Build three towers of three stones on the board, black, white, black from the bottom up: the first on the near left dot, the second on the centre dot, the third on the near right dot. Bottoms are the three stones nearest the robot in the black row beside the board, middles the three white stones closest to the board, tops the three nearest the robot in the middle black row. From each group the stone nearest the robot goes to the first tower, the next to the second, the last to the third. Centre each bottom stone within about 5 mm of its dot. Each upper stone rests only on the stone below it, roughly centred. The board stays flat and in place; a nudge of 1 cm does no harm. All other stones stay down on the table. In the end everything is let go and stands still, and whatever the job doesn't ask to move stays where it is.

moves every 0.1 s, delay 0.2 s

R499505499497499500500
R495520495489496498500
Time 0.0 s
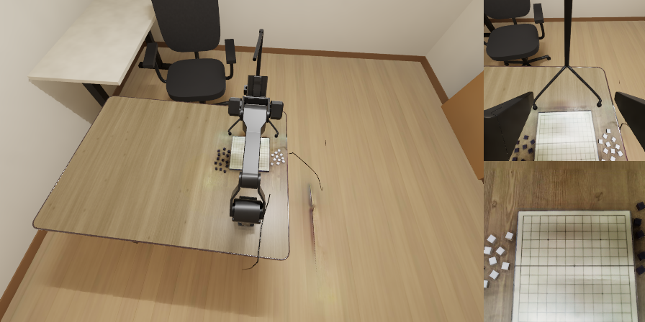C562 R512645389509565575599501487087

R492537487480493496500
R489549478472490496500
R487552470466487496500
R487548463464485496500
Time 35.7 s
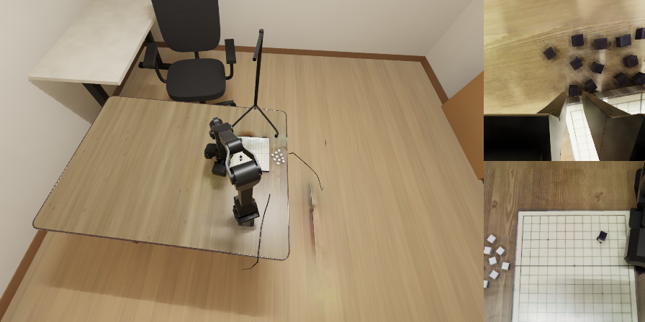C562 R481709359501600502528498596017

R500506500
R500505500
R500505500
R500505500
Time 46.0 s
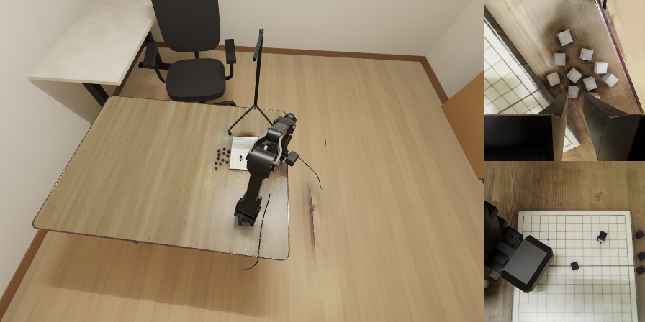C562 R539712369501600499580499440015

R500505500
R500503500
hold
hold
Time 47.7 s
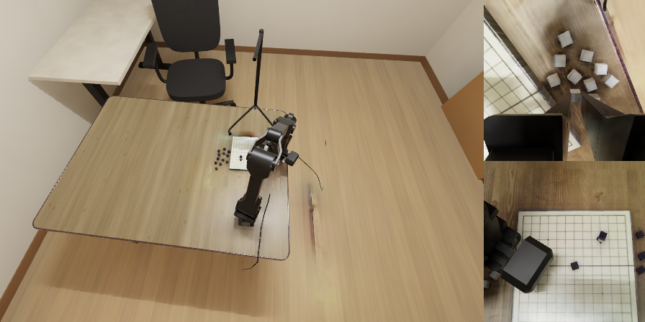C562 R539711369501600499580498440007

hold
hold
hold
hold
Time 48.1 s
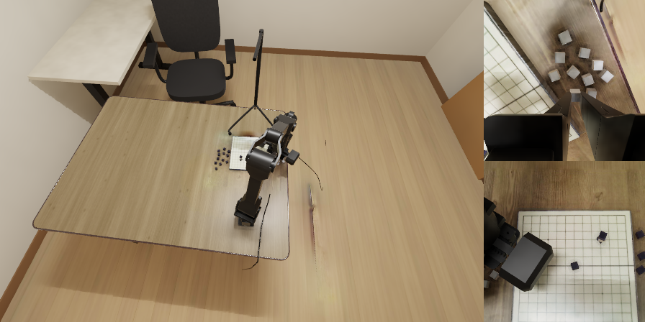C562 R539709368501600499580498440007

R497499502500497500500
R489499506500487500500
R477498511500475500500
R467497514500464500500
R460496514500458499500
R457496513500455499500
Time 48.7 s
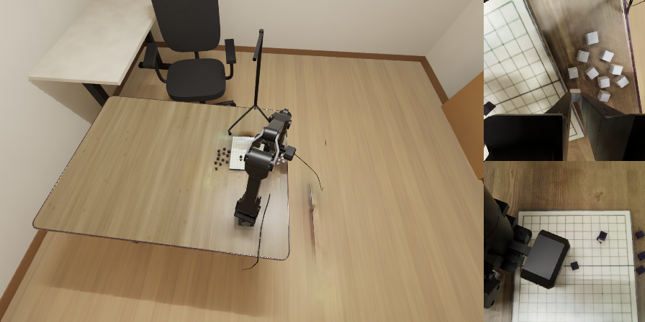C562 R533708371501600499592498460007

R457496511500456499500
R461497507500461500500
R469497504500469500500
R481498503500481500500
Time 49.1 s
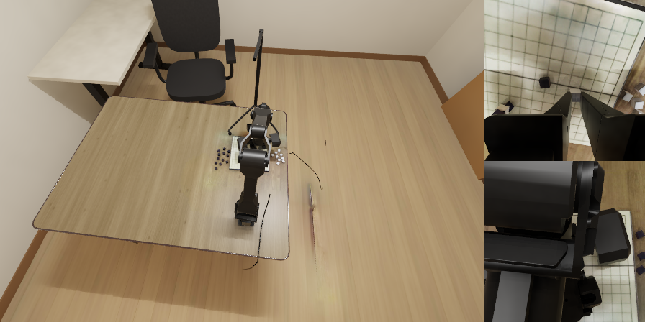C562 R515706376502600500598498519007

R492499501500492500500
hold
hold
hold
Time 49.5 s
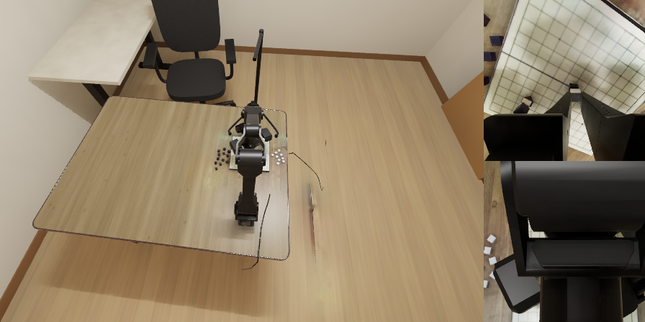C562 R509706377502600500591498541007

hold
R500502500
R501503500
R500504500
R500505500
R500504500
hold
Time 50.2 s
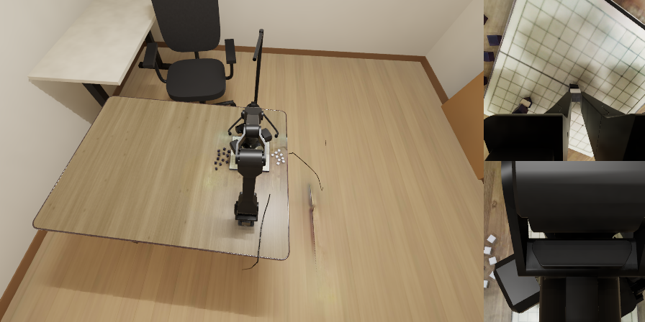C562 R509707377502600500591498541007

hold
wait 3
R500500500500500500511
R500500500500500500511
R500501500500500500507
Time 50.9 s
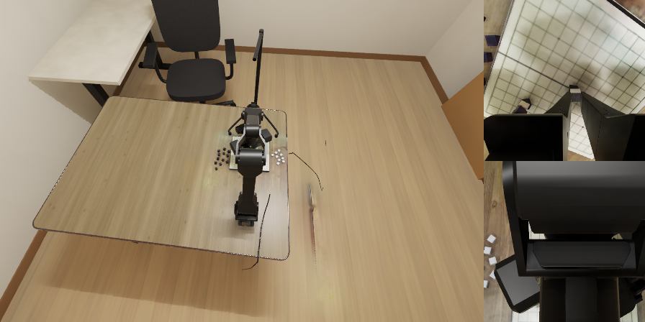C562 R509707377502600501591498541009

hold
hold
hold
hold
